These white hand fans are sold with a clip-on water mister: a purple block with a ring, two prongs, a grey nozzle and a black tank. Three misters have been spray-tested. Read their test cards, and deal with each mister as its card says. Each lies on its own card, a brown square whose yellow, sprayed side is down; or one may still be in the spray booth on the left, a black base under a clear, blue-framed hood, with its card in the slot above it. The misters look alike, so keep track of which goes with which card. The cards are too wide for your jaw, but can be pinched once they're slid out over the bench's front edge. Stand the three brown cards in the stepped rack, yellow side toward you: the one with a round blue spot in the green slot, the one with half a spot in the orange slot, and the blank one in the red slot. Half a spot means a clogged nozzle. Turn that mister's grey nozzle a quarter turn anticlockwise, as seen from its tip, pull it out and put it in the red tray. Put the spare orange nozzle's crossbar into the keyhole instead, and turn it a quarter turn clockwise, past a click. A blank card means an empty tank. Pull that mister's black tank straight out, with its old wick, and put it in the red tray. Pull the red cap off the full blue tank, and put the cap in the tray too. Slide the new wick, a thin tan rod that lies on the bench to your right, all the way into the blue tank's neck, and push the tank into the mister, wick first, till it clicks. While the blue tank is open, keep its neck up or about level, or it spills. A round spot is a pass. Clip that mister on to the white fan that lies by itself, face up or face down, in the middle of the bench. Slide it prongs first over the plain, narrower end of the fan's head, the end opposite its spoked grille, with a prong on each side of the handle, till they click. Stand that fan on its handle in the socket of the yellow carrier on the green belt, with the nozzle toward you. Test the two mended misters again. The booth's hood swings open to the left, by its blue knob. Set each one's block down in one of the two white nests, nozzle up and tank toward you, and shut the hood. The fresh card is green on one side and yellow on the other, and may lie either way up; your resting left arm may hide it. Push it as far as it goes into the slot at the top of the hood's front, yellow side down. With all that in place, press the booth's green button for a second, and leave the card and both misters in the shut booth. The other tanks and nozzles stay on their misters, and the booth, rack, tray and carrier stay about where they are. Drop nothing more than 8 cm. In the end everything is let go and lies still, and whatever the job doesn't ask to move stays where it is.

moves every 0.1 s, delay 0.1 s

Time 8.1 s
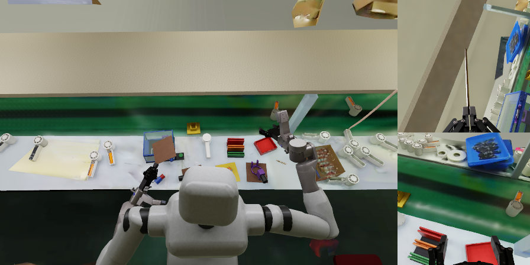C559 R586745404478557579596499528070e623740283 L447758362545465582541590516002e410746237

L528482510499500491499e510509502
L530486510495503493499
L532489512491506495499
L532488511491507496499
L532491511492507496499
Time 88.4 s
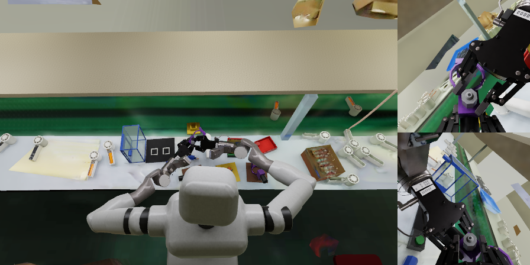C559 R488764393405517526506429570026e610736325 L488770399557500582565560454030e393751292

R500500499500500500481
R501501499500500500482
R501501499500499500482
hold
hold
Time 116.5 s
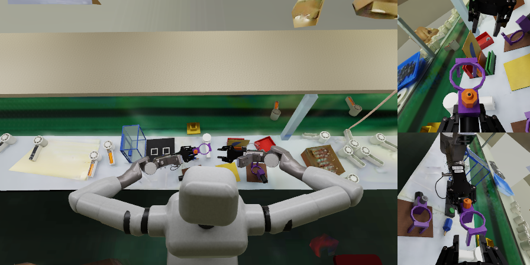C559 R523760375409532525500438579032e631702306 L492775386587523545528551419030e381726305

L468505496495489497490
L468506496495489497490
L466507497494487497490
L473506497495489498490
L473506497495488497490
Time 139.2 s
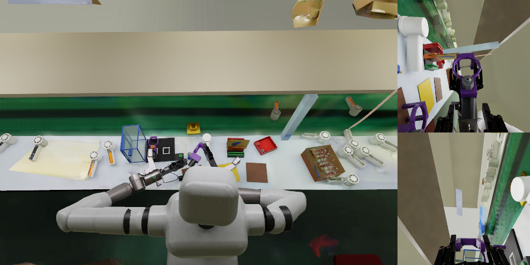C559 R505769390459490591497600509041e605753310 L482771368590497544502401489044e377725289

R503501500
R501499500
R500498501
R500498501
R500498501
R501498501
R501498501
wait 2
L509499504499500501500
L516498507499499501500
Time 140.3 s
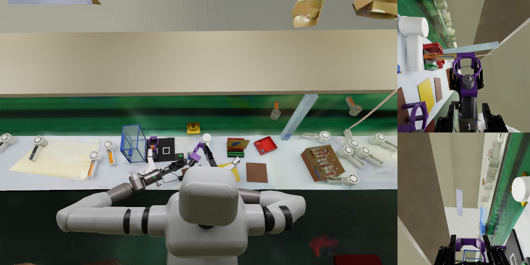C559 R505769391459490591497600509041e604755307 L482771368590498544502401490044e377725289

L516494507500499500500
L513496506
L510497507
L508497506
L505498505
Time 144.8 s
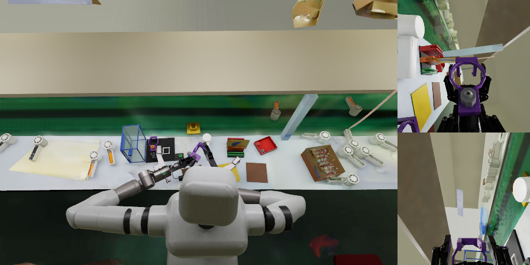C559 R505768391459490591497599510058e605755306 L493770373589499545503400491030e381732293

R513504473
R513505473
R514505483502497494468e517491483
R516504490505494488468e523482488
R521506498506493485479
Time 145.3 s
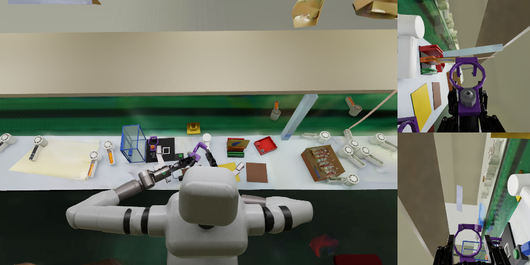C559 R511770380454491588505599513031e612750300 L493770373589499545503400491030e381732293

R519504501507492484495
R519503504508492484500
R518503503508492484500
R518504504508492483500
R518504504508492484500
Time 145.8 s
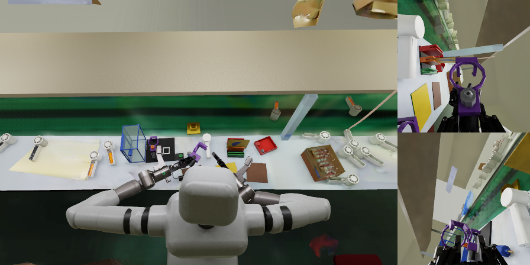C559 R518773380440496580527593526027e622738300 L493770373589499545503400491030e381732293

R519504504508492484500
R519505504507492483500
R519504504507493484500
R519503504508493484500
R519504504508492484500
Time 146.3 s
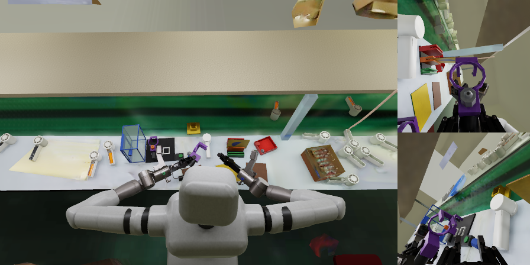C559 R526776381428506570548577542027e628726298 L493770373589499545503400491030e381732293

R519503505508492484500
R519502504508492484500
R518502505508492484500
R518502505508492484500
R518501505508492485500
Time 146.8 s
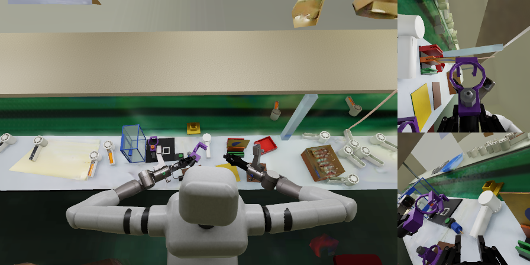C559 R535779381422522559560554559027e631717296 L493770373589499545503400491030e381732293

R518501505508492485500
R518501505509492484500
R518500505509491484500
R518501505508491485500
R518501505508492485500
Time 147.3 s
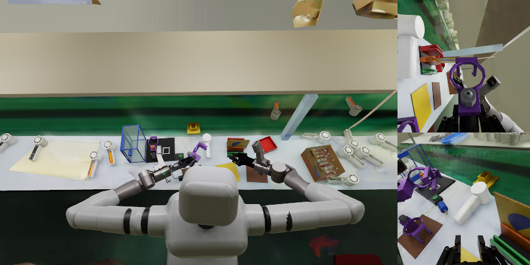C559 R544782381422538550561527574027e633711293 L493770373589499545503400491030e381732293

R518502504508492485500
R517501504508492485500
R517501505508492484500
R517501505508492484500
R516501504508492485500
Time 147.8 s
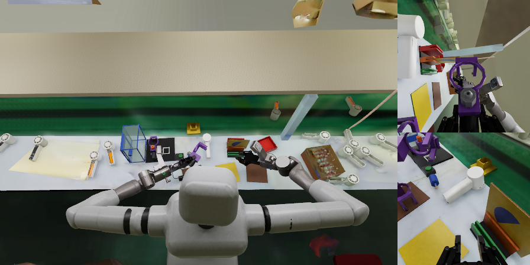C559 R554785383430556544552497586027e633708291 L493770373589499545503400491030e381732293

R516501503507491485500
R516501503507491485500
R516500504508492485500
R516502503508492485500
R515502503507491485500
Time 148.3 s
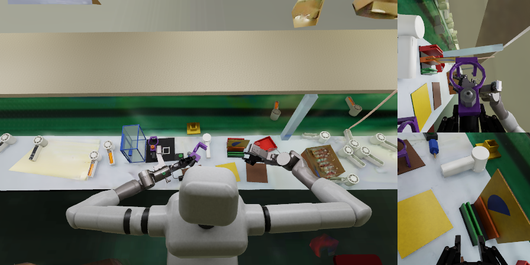C559 R563788383442570542533474591027e634706290 L493770373589499545503400491030e381732293

R516502503507491485500
R515501503508491485500
R516502502507492484500
R515502502507492485500
R515501503507491485500
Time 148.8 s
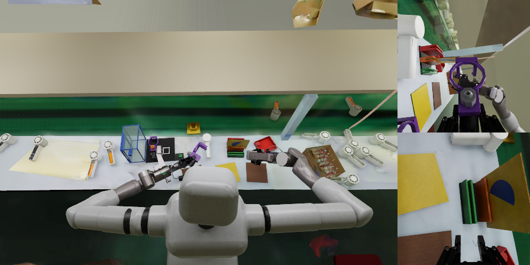C559 R571790384456579542511458590027e634706290 L493770373589499545503400491030e381732293

R516502502507491485500
R515502503507491485500
R515503502507492485500
R512502501506493487500
R508502499504495491500
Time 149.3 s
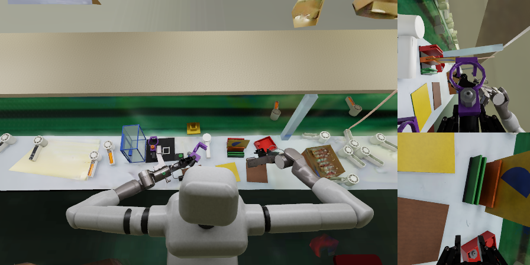C559 R580791386473584547483448584027e634705289 L493770373589499545503400491030e381732293

R506505498502497494500
R504507498501497496500
R503507499501498497500
R503507500501498497500
R503507499501498496500
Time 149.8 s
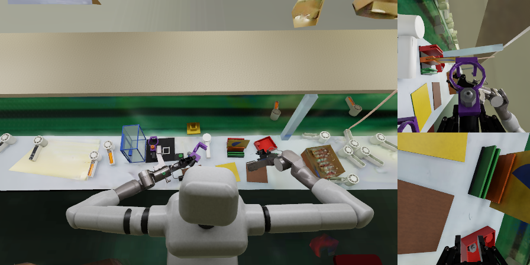C559 R583794386480585549473447580027e634705289 L493770373589499545503400491030e381732293

R502507499501498496500
R500504499
R499502499
hold
hold
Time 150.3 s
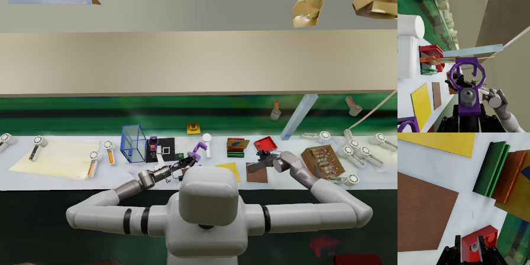C559 R584796386482585550470447579027e634706290 L493770373589499545503400491030e381732293

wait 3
R498512505500499501500
R498524510500498500500
R499527507
R499523503
R499514500
R500507499
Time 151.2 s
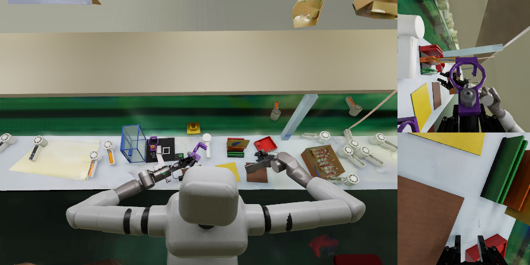C559 R584805389481585550468447579027e633711294 L493770373589499545503400491030e381732293

R500502500
R500502500
R500502490
R500502480
R501502474
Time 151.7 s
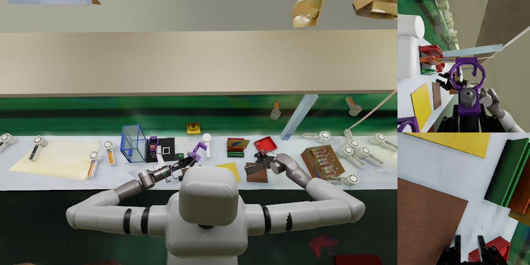C559 R583806386481584550468446578026e633710293 L493770373589499545503400491030e381732293

R501502474
R501502483
R501502485
R501502484
R501502483
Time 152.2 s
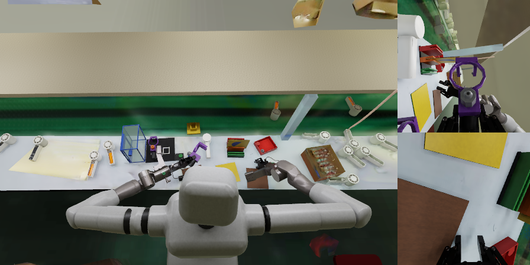C559 R583807378481584550468446578026e634706289 L493770373589499545503400491030e381732293

R501502489
R501502490
R501502490
R501502489
R501502490
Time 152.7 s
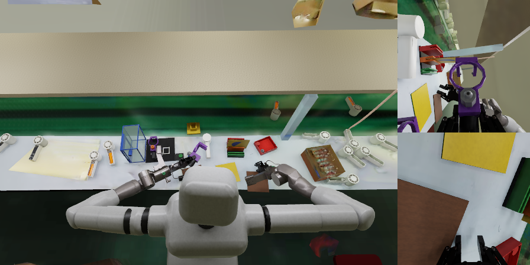C559 R582807373481584550468446578025e634704287 L493770373589499545503400491030e381732293

R501502490
R501502489
R502502492
R502502495
R501501497
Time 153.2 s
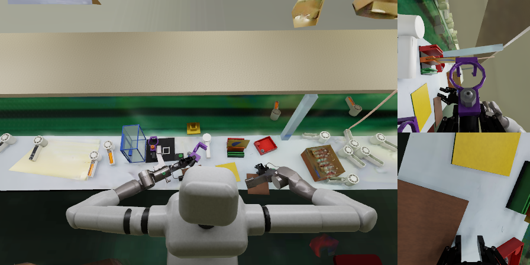C559 R582807370481584550468446578025e634702285 L493770373589499545503400491030e381732293

R501501497
R501502497
R502502498
R502501498
R502501498
R502502498
R501502498
R501501498
R501501498
R501502498
R501502498
R501500500
R500499502
R500481501
R500463500
R503467489502499503500
R505481475503498505500
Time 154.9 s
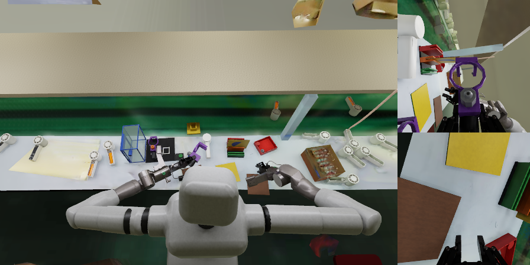C559 R582798369479585549468447578025e634698281 L493770373589499545503400491030e381732293

R508494471501499503500
R507499469501498504500
R506500466502497505500
R509502461501498505500
R506502474
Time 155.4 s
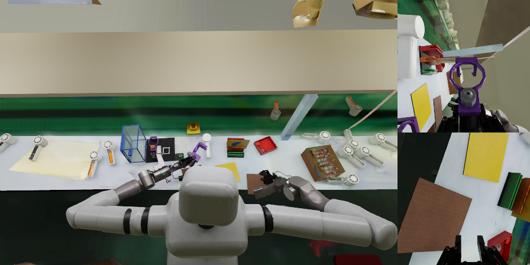C559 R583795355469579553470439574025e631685271 L493770373589499545503400491030e381732293

R508502474500500502500
R506499470503499504500
R510502462502499504500e492478499
R508503475e495485503
R510504473502501501500
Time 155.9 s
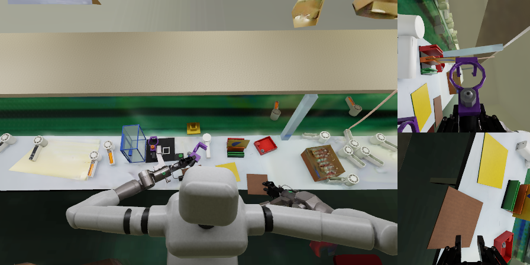C559 R586795339463575555473435570025e628675268 L493770373589499545503400491030e381732293

R509500470507502502500
R514503462507503502500
R509503476503502501500
R510506477505503501500e505506514
R511504476512503503500e510518520
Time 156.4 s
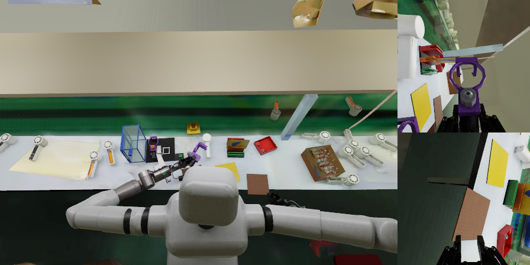C559 R590794328462566565477425562025e627675269 L493770373589499545503400491030e381732293

R509514475512504504500
R506516488514506504500
R501516499515506505500
R500517503515505505500
R500517505516505504500
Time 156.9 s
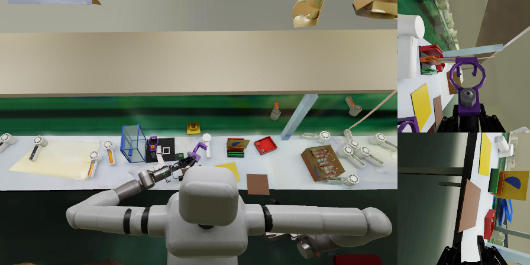C559 R594799323467542584487409540025e633693279 L493770373589499545503400491030e381732293

R497518508509502501500
R496513504505501501500
R501503499509503503500
R503501493507503503500e498512462
R504505492512504504500e494525442
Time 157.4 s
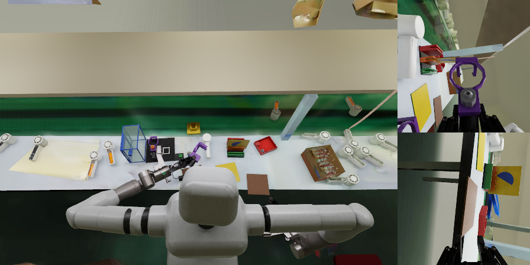C559 R592803327468530590491405528025e633711282 L493770373589499545503400491030e381732293

R509508493515507504500e488533426
R520510493516510502500e483535418
R530509490512511499500e483523426
R535509490510511497500e481519434
R527510492508509498500e479519449
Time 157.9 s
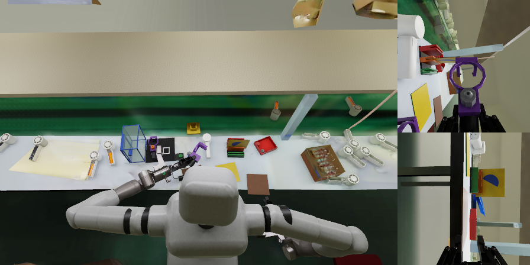C559 R592806327471510595498400510025e628722265 L493770373589499545503400491030e381732293

R513509498507507500500
R505506504508505502500
R504504506506503501500
R505501505503503500500
R502499503e495503494
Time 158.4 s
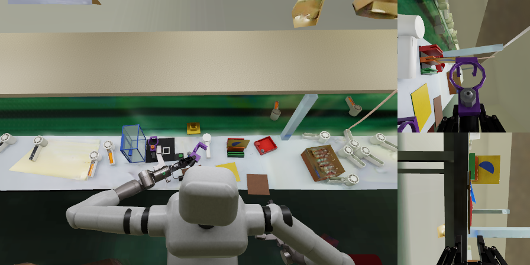C559 R595809326478501597500400501025e619731250 L493770373589499545503400491030e381732293

R501499502e497502496
R502501501
hold
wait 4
R498499510
R496499517
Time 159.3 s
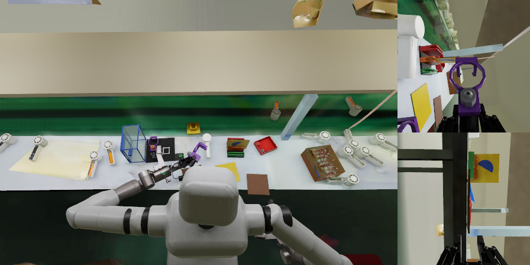C559 R595809327478501598500400501025e618732249 L493770373589499545503400491030e381732293

R496498518
R498498511e493504492
R498498509e491504489
R500499507
R498499507
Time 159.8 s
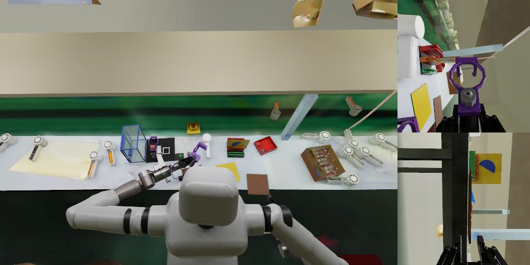C559 R594809333478500598500400500025e616733248 L493770373589499545503400491030e381732293

R497499508
R498499508e493504494
R498499508e492505492
R500499506
R499499503500500500475
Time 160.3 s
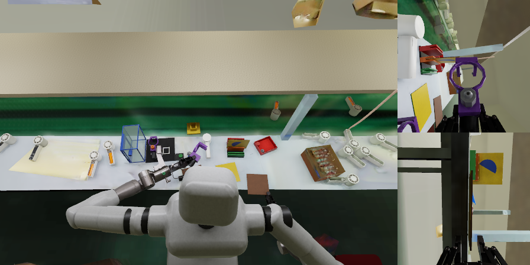C559 R593809337479500598500400500025e614735246 L493770373589499545503400491030e381732293

R499499502500499500475
R499499501500499500487
hold
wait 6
R501486498
R502472497
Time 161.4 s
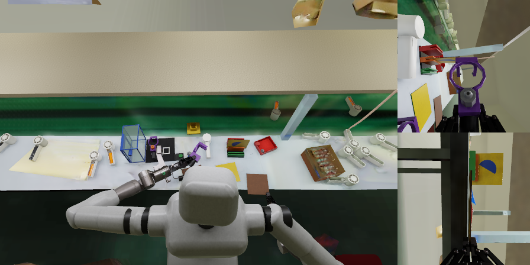C559 R593807338478500597500400500002e616730247 L493770373589499545503400491030e381732293

R509472506491501501499
R514478515483502502499
R513477519482501502499e522444513
R511480519481501502499e507451497
R510479519482502502499
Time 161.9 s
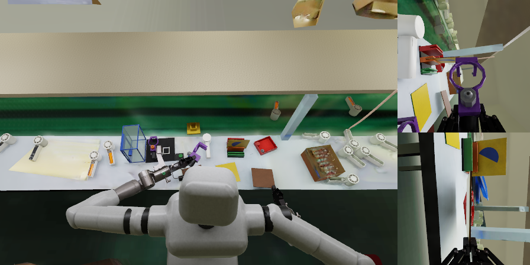C559 R599797345481522596504403523003e624712248 L493770373589499545503400491030e381732293

R510477520483503502499
R509474522484504501499e470500459
R505471525485504501499
R497471526485503502499
R492475524484502501499e503509504
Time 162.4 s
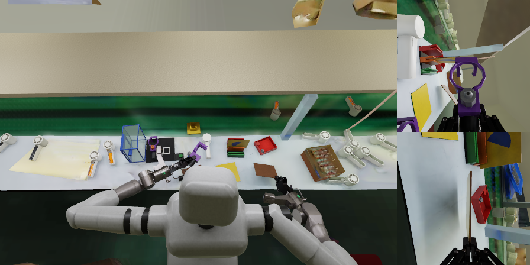C559 R602788354483554583511418556003e616706236 L493770373589499545503400491030e381732293

R488475525484501501499e508517512
R487472528485502502499
R483472528485502502499
R479474527485501501499e525518549
R475475526486501501499e524515557
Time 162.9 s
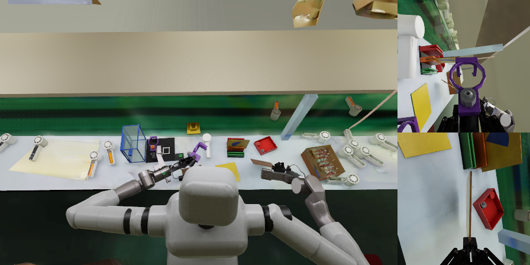C559 R596779364483578560518443580003e623710247 L493770373589499545503400491030e381732293

R473474527487501502499
R481482519491500501499
R481484518492500501499
R477486515489502501499
R477484517491501500498
